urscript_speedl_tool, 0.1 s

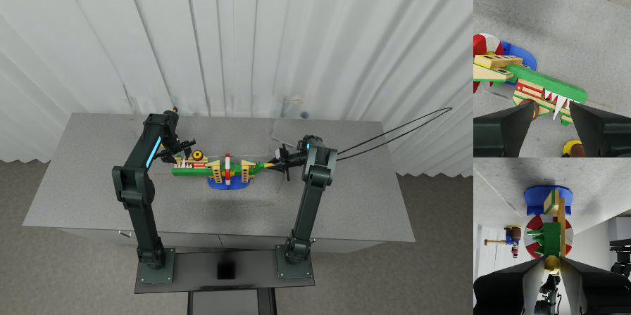R 140 987 474, -91 42 -2, 2 0 -100, 18. L -237 901 459, 14 99 -8, -94 11 -33, 44. Camera 1137, -1 89 46, 100 1 0

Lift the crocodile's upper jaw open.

speedl(in_tool([0.053, 0.074, 0.025, 0.00, 0.00, 0.00]), a=5) # right
rq_move(249) # right
speedl(in_tool([-0.086, 0.082, 0.000, 0.57, 0.56, -1.42]), a=5) # left
rq_move(112) # left
